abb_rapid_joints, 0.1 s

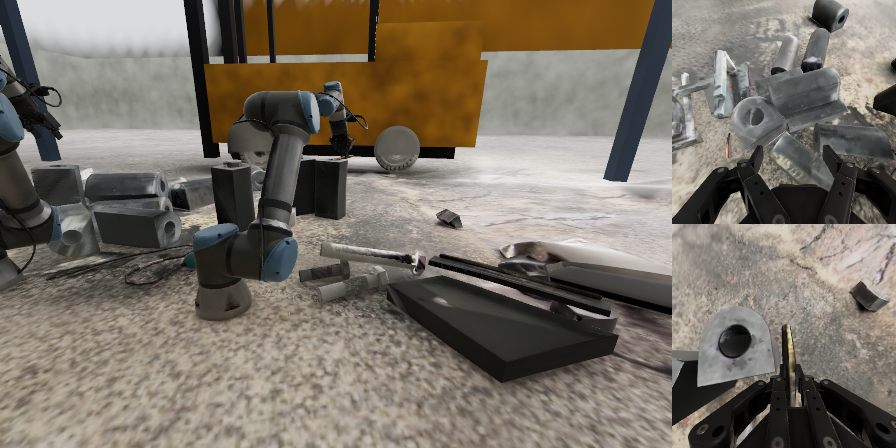R joints -96 -125 -50 -77 84 23, 785 -638 327, 30 -17 -94, -50 -86 -1, 18. L joints -45 -53 -110 -85 72 41, 370 449 416, 48 1 -87, 0 -100 -1, 88. Camera -710 -795 509, 94 12 -33, 13 -99 1
T_ROB_R: MoveAbsJ [-96.2,-124.5,-50.5,-77.3,83.6,22.8], vmax, fine, tool0;
T_ROB_R: g_MoveTo 18.0;
T_ROB_L: MoveAbsJ [-45.0,-52.9,-110.2,-85.5,72.1,41.5], vmax, fine, tool0;
T_ROB_L: g_MoveTo 87.6;

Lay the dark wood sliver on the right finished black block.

T_ROB_R: MoveAbsJ [-94.9,-132.9,-34.7,-83.3,84.1,18.4], vmax, fine, tool0;
T_ROB_R: g_MoveTo 0.5;
